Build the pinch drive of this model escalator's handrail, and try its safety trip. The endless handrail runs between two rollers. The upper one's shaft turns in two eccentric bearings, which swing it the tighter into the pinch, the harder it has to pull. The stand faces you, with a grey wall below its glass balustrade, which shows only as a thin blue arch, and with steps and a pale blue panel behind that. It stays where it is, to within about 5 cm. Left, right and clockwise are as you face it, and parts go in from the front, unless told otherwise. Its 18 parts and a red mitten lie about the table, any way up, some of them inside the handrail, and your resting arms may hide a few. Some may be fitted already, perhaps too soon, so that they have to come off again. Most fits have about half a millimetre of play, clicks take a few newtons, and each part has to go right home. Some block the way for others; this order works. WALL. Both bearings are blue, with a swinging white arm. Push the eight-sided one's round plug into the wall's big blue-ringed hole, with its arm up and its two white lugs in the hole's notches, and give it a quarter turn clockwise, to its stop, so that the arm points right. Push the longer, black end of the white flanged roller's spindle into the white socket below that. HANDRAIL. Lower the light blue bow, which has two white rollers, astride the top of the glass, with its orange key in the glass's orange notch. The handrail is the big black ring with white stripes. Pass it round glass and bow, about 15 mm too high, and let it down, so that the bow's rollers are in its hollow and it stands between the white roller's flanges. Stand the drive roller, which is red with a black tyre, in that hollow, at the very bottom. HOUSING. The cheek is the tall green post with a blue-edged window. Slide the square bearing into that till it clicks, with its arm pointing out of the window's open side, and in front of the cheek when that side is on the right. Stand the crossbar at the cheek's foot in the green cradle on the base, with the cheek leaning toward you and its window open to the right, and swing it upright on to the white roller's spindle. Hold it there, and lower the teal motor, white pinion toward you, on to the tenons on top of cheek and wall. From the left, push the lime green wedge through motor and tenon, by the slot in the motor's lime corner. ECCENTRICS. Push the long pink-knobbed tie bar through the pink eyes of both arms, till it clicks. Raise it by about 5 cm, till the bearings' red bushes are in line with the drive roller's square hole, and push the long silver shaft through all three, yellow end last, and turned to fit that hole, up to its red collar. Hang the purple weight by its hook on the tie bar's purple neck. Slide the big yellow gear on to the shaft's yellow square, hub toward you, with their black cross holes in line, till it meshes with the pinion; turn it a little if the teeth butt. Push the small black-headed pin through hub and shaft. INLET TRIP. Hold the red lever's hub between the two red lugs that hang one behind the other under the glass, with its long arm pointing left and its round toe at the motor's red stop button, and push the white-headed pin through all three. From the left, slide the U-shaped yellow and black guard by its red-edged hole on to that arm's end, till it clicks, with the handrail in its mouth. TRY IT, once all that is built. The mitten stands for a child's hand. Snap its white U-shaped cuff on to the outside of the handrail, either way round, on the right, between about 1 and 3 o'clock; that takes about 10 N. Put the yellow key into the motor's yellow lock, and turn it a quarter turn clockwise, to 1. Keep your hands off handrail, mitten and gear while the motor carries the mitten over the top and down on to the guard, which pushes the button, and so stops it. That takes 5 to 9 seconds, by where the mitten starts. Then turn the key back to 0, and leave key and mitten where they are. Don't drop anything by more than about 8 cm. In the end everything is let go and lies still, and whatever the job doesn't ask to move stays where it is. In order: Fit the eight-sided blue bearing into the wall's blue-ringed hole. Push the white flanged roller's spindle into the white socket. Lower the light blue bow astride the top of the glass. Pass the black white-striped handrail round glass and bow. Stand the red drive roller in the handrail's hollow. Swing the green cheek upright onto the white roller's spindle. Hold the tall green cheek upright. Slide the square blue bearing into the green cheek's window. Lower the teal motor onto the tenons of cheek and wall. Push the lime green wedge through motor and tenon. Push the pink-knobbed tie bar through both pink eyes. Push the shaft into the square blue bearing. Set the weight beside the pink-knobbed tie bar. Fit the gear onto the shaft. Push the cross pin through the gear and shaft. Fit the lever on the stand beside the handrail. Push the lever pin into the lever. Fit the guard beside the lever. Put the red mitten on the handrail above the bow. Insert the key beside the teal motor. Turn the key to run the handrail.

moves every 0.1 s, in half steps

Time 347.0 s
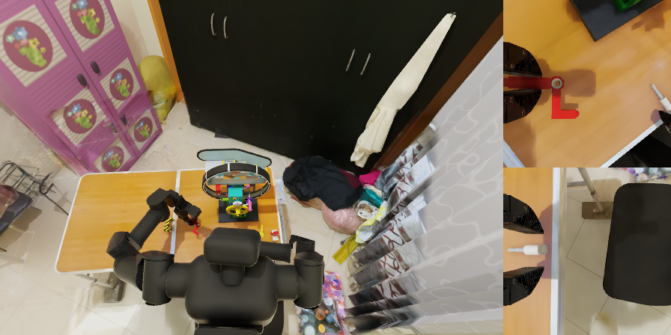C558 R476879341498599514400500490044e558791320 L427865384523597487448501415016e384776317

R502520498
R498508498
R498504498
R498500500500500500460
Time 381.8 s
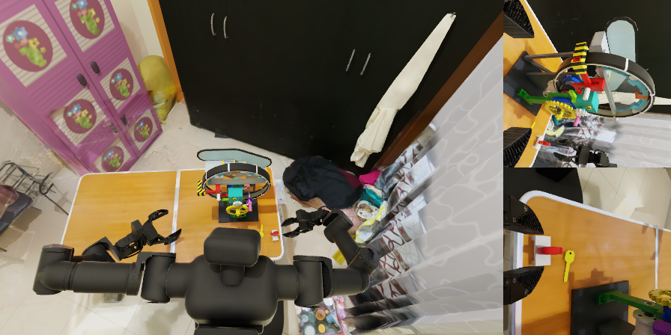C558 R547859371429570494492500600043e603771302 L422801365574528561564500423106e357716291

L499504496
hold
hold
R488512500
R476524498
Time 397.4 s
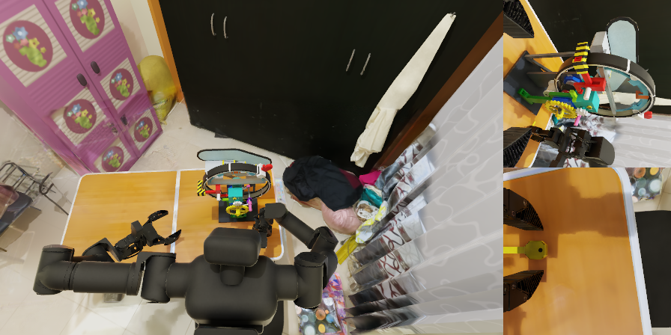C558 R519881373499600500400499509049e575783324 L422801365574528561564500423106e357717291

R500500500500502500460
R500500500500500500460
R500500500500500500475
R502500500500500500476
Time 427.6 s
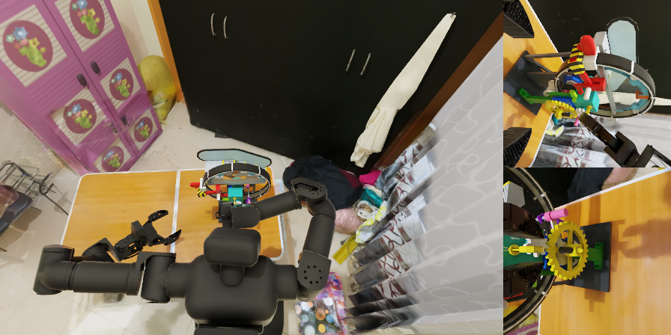C558 R484807382508585552401510498031e564736358 L422801365574528561564500423106e357717291

R497490491
R496478485
R495462479
R494452475e489448508
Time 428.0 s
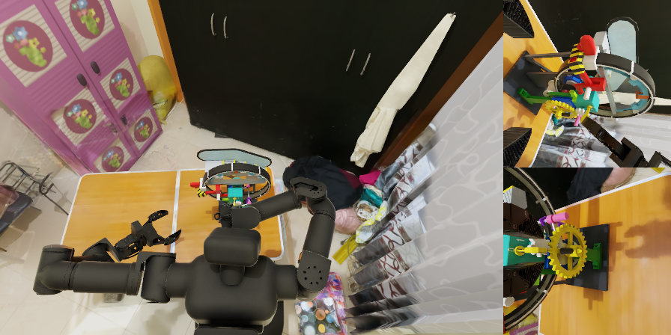C558 R484803378508586551401510498031e563734358 L422801365574528561564500423106e357717291

R493456479e487440508
R498462488
R501482492
R498494498e496484501
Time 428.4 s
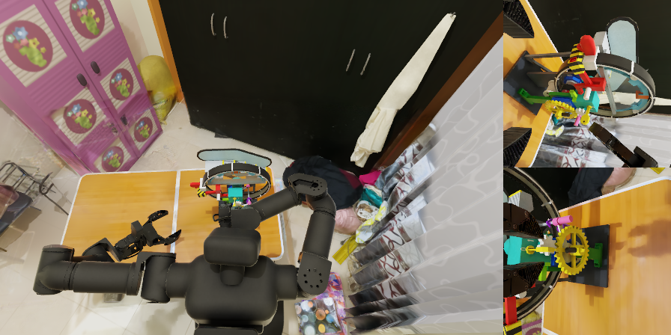C558 R483797376507585551401510497031e562727359 L422801365574528561564500423106e357717291

Re496488501
hold
hold
hold
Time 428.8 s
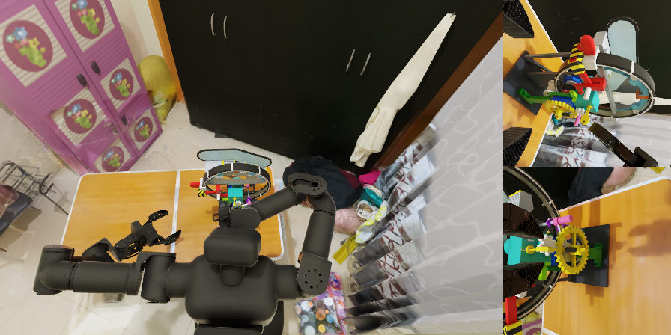C558 R483797376507585551401510498031e561726359 L422801365574528561564500423106e357717291

hold
hold
hold
hold
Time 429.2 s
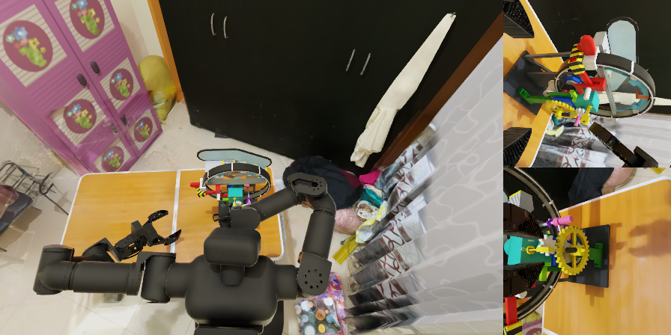C558 R483797376507585551401510498031e561726359 L422801365574528561564500423106e357717291

hold
hold
hold
hold
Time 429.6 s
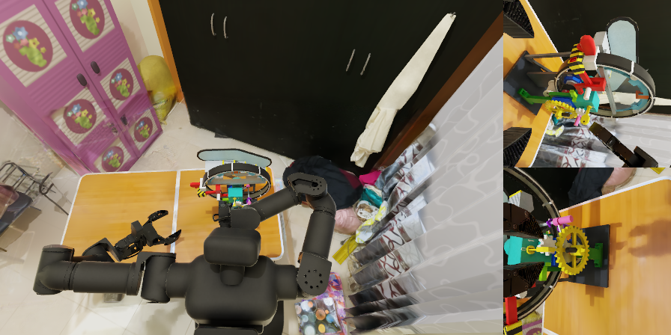C558 R483797376507585551401510498031e561726359 L422801365574528561564500423106e357717291

hold
hold
hold
hold
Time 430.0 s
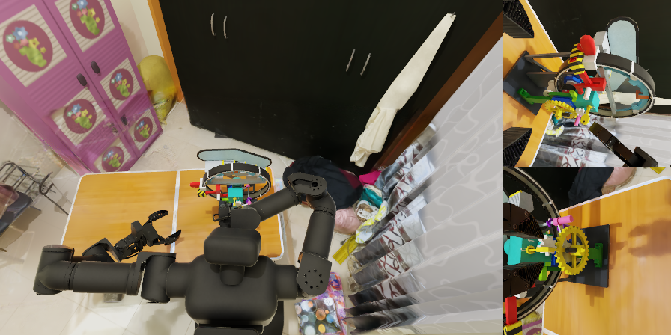C558 R483797376507585551401510498031e561726359 L422801365574528561564500423106e357717291

done
